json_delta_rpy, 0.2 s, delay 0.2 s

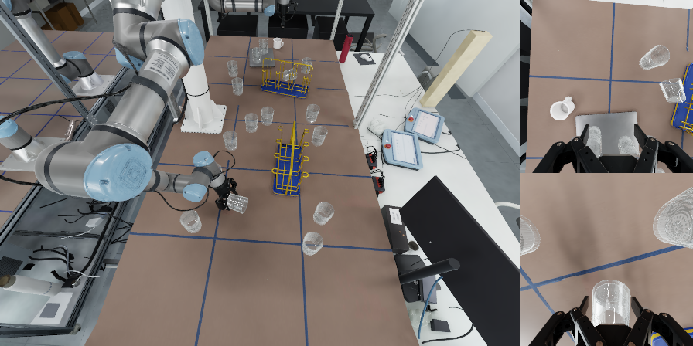R 255 -630 33, 29 -10 -95, 31 95 0, 88. L 499 809 231, 2 -3 -100, 2 -100 3, 88. Camera 403 -1122 1004, -2 57 -82, 100 5 1

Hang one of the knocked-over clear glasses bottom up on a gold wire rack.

{"right": {"position": {"x": 0.1, "y": 0.3, "z": 1.3}, "rotation": {"roll": -0.1, "pitch": 0.1, "yaw": -0.4}, "grip": 0.55}}
